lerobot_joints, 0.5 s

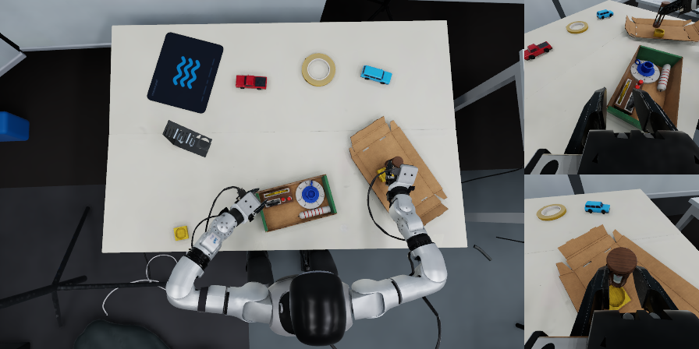R joints -30 -79 43 3 94 3 -21, 364 -318 83, 84 -14 -52, -18 -98 -1, 31. L joints -42 94 -53 -28 -74 8 -10, 280 113 119, 53 -66 -53, -78 -63 0, 36. Camera 224 109 1222, 11 0 -99, -4 -100 0
{"right_j1.pos": -30.2, "right_j2.pos": -79.5, "right_j3.pos": 42.8, "right_j4.pos": 2.6, "right_j5.pos": 93.8, "right_j6.pos": 2.7, "right_j7.pos": -21.0, "right_grip.pos": 39, "left_j1.pos": -41.8, "left_j2.pos": 93.8, "left_j3.pos": -53.4, "left_j4.pos": -27.7, "left_j5.pos": -73.8, "left_j6.pos": 7.6, "left_j7.pos": -10.0, "left_grip.pos": 45}

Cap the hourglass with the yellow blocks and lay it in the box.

{"right_j1.pos": -21.2, "right_j2.pos": -84.4, "right_j3.pos": 38.4, "right_j4.pos": -0.6, "right_j5.pos": 90.9, "right_j6.pos": -0.5, "right_j7.pos": -10.9, "right_grip.pos": 0, "left_j1.pos": -41.8, "left_j2.pos": 93.8, "left_j3.pos": -53.4, "left_j4.pos": -27.7, "left_j5.pos": -73.8, "left_j6.pos": 7.6, "left_j7.pos": -10.0, "left_grip.pos": 44}
